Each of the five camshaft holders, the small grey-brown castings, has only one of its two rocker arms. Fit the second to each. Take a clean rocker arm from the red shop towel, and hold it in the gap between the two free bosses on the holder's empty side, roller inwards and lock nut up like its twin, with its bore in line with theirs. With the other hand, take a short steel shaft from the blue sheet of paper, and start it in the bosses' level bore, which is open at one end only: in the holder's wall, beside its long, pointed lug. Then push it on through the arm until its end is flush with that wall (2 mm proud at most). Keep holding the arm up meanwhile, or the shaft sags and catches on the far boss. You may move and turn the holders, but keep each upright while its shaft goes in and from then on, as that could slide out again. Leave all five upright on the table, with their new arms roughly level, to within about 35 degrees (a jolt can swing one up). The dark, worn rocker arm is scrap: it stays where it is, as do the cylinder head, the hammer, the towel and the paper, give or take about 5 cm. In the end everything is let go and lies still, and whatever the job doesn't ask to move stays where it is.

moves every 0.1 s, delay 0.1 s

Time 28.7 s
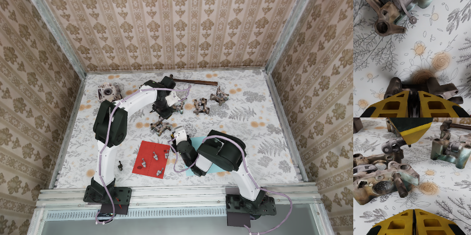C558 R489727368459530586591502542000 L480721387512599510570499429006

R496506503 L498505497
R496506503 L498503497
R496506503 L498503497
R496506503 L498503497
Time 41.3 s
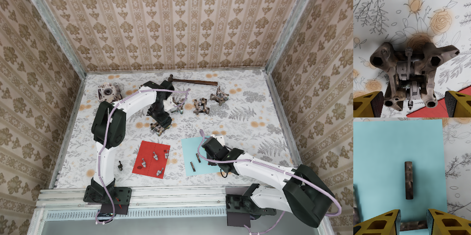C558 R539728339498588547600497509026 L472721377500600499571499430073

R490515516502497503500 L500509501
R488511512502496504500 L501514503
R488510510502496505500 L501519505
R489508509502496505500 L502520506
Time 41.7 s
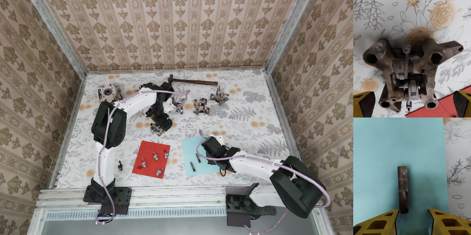C558 R539733341499588547599496509026 L471724376499600497571498430077

R489507507502497505500 L502521508
R490505507501497504500 L502519508
R491504506501497504500 L502516508
R491502506501497504500 L502512508
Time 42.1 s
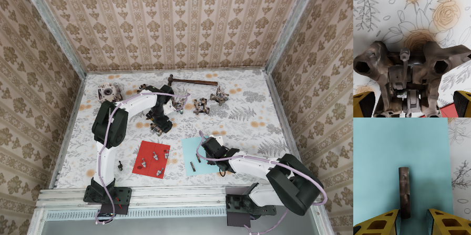C558 R539734341498588548599497510026 L471728376500600497571498430077

R491502505501497504500 L502509508
R491501505500497503500 L501508507
R491501505500497503500 L501508506
R492501504500498503500 L500508506
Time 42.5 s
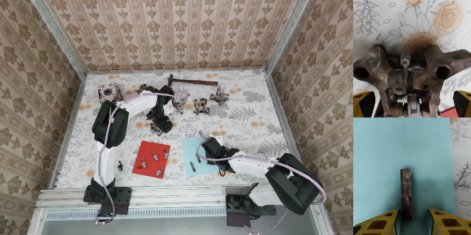C558 R539735341497588548599497511026 L472728376500600498571499430077

R493499504501498503500 L500508505
R494499503 L500507504
R496499502 L500504503
L501501502
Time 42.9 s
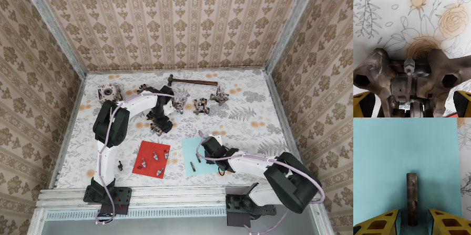C558 R537735342494587549599500512026 L472730377500600499572499430077

hold
hold
hold
hold
R501500500500500500475 L500499500500500500460
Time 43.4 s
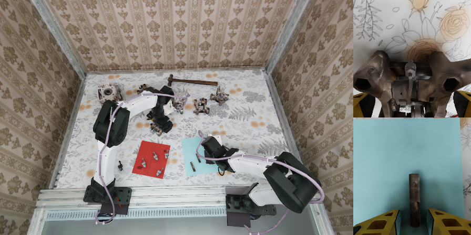C558 R537735342494587549599500513026 L472730378501600499572499430077

R501500500500500500475 L500499500500500500460
R501500500500500499490 L500499500500500500460
R501500500500501499492 L501499500499500500460
R501500500500501499492 L500499500499500500460
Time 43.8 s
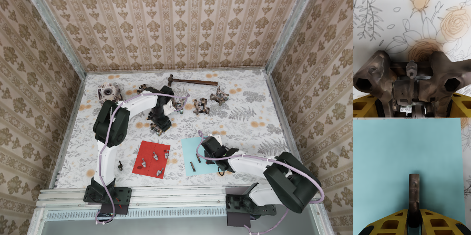C558 R536735342493587549599500513009 L472730378500600499572499430053

R501500500500501499492 L500499500499500500460
L500498499
L500496499
R501499499 L499492500
R502498499 L498488501499499500490
R502494499499500499492 L497479502500498500490
R503491499 L496471503501497499490
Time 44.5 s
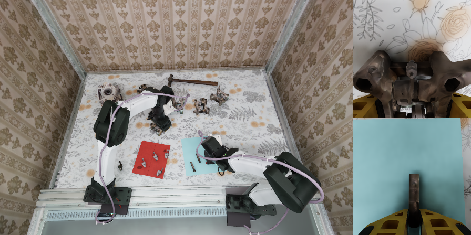C558 R537735342494588548599500513009 L471730378500600498572499431053

R499485497500495499492 L484466498502491499490
R495481497502490500492 L474463493503485498490
R494482497503489501492 L474464491503485498490
R491483497503486502492 L469465486504483497490
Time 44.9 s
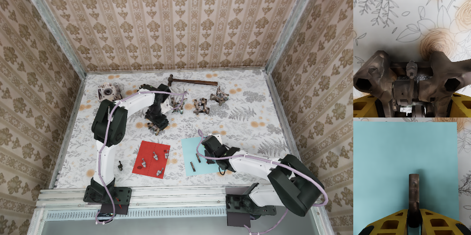C558 R536731342493587549599499517009 L465727377499600496577499437053

R488484495503483502492 L468470484505481497490
R487485494503482503492 L468477483505481497490
R487487493503480503492 L467479486506480497490
R487491491503479503492 L468480490508479497490
